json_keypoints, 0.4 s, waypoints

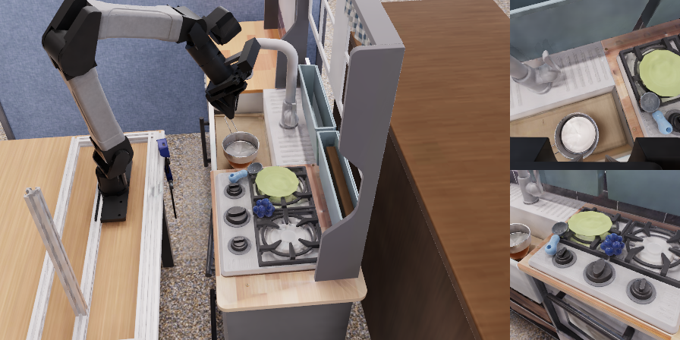R 279 127 105, 53 -14 -84, -28 -96 -3, 26. Camera 250 -908 899, 6 72 -69, 100 -9 -1
{"arm": {"points": [215.5, 143.3, 205.0, 285.8, 149.0, 105.2, 272.8, 105.0, 104.1]}}

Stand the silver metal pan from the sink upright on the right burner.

{"arm": {"points": [204.9, 163.9, 171.4, 266.8, 157.9, 66.4, 247.5, 116.8, 67.1]}}
